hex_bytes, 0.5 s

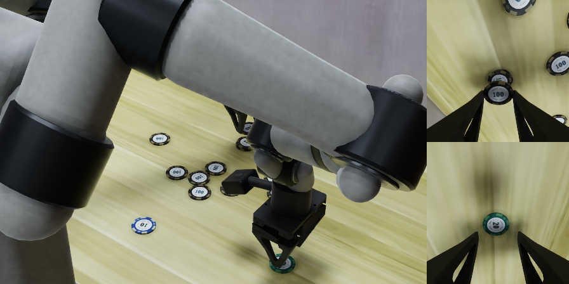R 111 737 770, 1 100 1, 60 -1 80, 53. L 65 719 1089, 3 100 2, -83 4 -55, 39. Camera 768, 0 57 82, 100 0 0

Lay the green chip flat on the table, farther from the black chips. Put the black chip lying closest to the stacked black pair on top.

81C7E28D880080080066B800800800800800800A2F
